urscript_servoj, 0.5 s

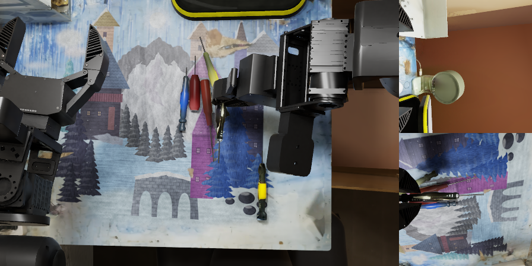R joints -61 -40 87 -96 26 -23 45, 360 9 91, -5 54 -84, 21 83 52, 14. L joints 19 11 3 -137 10 38 -6, 476 211 224, 95 -20 -26, -20 -98 1, 94. Camera 305 -17 853, 0 9 -100, -9 -99 -9
servoj([-1.0658, -0.6944, 1.5221, -1.6758, 0.4522, -0.4043, 0.7868]) # right
rq_move(218) # right
servoj([0.3305, 0.1898, 0.0509, -2.3857, 0.1772, 0.6563, -0.1011]) # left
rq_move(0) # left

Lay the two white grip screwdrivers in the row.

servoj([-0.9202, -0.9132, 1.4442, -1.8628, 0.1481, -0.1887, 0.8194]) # right
rq_move(255) # right
